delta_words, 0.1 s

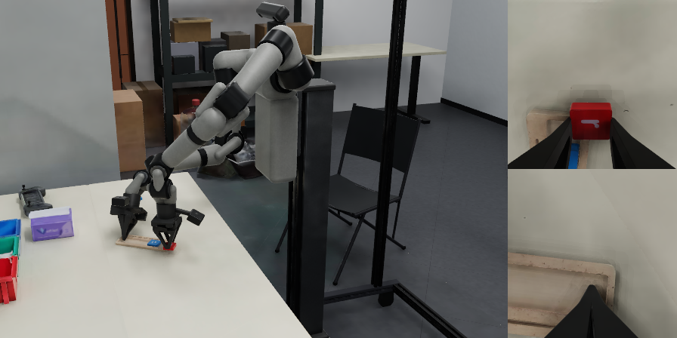R -401 815 1617, -11 77 -63, -99 -1 16, 0. L -252 797 1544, 1 100 1, -18 1 -98, 31. Base. Camera 830, 0 34 94, 100 0 0

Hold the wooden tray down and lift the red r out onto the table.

R right 2 down 5 away 4 tipaway 1 tipright 1 L right 10 up 2 near 25 ccw 7 close 31 B500500500
